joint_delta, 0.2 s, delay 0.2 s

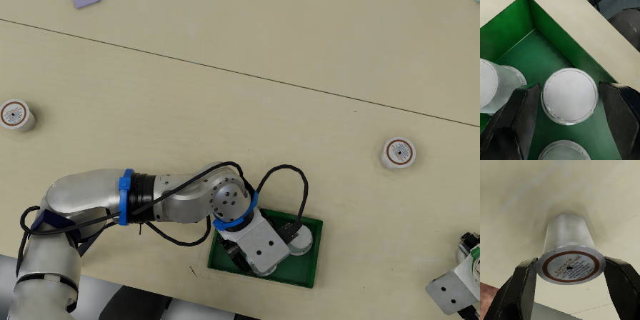R joints -57 -80 59 35 -48 -51 37, 292 -367 44, 27 -20 -94, 57 82 0, 51. L joints -64 28 -65 -3 -17 30 -66, 186 -55 42, -37 -51 -78, -82 57 1, 45. Camera 133 -35 846, 23 7 -97, 31 -95 0

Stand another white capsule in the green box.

R487458489440551486555489 L484550541424466558488499
